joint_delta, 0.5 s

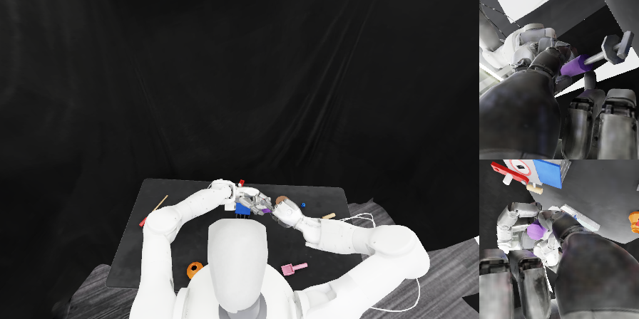R joints 142 -53 -78 120 -123 -46 -28, 430 -138 234, 53 45 -72, -60 -41 -69, 16, tips -31 -82 198, -30 -105 196, -19 -75 100, -1 -79 94, 18 -86 82. L joints 89 -16 -14 59 -47 26 33, 434 -116 221, -70 -64 -33, 72 -65 -25, 32, tips -45 74 198, -44 115 197, -27 76 99, -7 78 93, 13 87 85. Camera -89 -5 1209, 64 0 -77, 1 -100 0

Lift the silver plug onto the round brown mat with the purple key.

R480457537500494534531488t500500500i500500500 L543475478456453516498491t502504499i501498499
